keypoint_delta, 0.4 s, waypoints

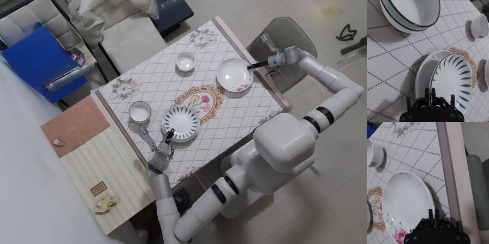R 385 1450 626, -63 77 9, 74 55 39, 5. L -72 1427 240, 13 76 63, 59 -58 57, 5. Camera 1497, 0 98 21, 100 0 0

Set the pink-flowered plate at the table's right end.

R501512501503503502495497498 L501520504497503498503498504
